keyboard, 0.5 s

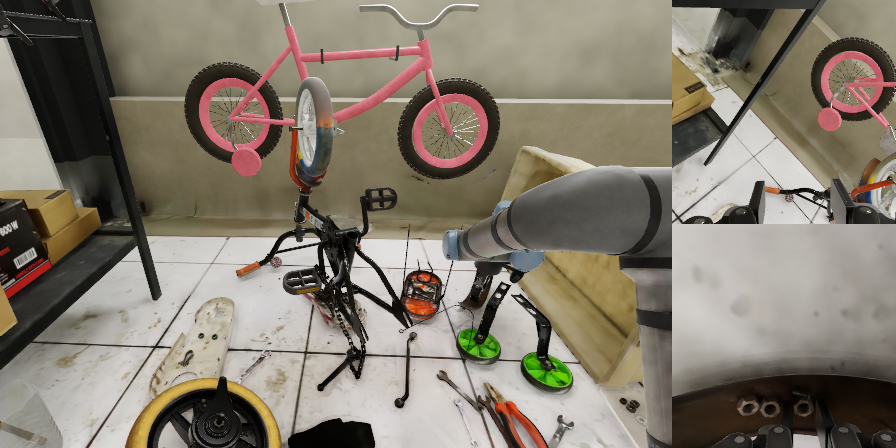R 432 680 852, -8 99 12, -59 5 -80, 19. L -384 -31 515, -18 55 82, 69 -52 50, 48. Camera 705, 0 45 89, 100 0 0

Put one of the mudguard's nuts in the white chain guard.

R> f5
